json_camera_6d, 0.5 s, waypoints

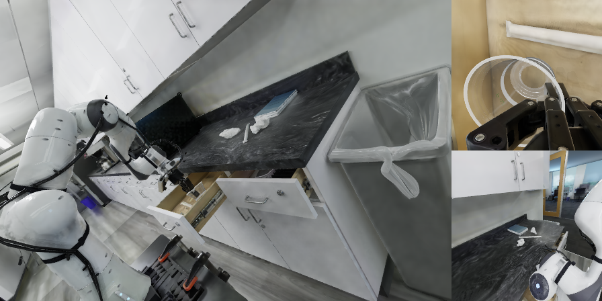R -148 222 1106, 77 61 -17, -22 51 83, 8. Camera 324, -53 -79 -31
{"arm": {"position": [-0.148, 0.222, 1.106], "rotation": [-0.595, 0.605, -0.529, -0.217, 0.512, 0.831], "gripper": 0.008}}

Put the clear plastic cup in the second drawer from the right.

{"arm": {"position": [-0.148, 0.222, 1.106], "rotation": [-0.595, 0.605, -0.529, -0.218, 0.512, 0.831], "gripper": 0.040}}
